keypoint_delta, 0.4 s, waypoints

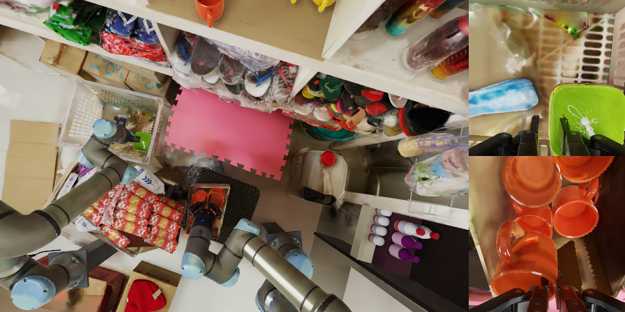R -62 1057 -108, 9 80 60, -99 1 14, 9. L -451 1291 161, 0 100 0, 98 0 -17, 24. Camera 1202, 4 100 6, 100 -4 0

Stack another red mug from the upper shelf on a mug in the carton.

R508535505491500502509500499 L501500500495500501503500499
